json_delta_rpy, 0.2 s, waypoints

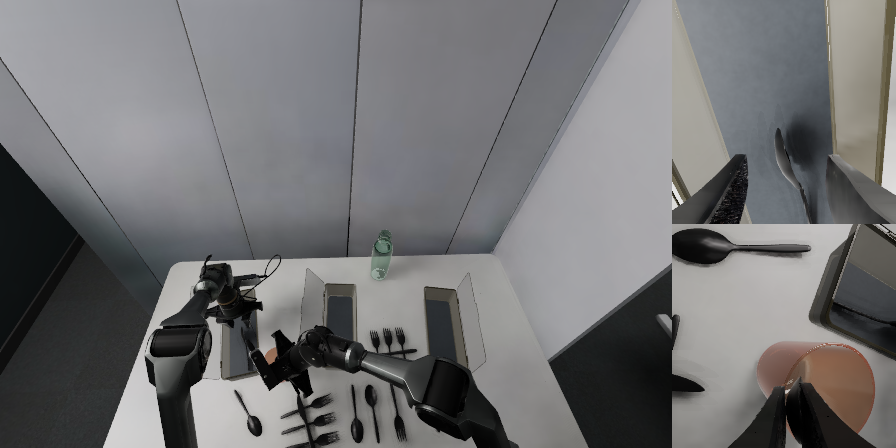R 238 155 119, 11 44 -89, 80 49 34, 6. L 400 296 60, -10 -6 -99, 9 -99 6, 41. Camera -62 36 976, 68 -4 -73, -5 -100 1

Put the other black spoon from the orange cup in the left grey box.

{"right": {"position": {"x": -8.5, "y": -3.8, "z": 43.4}, "rotation": {"roll": -0.3, "pitch": 0.1, "yaw": -0.2}, "grip": 0.00}, "left": {"grip": 0.45}}
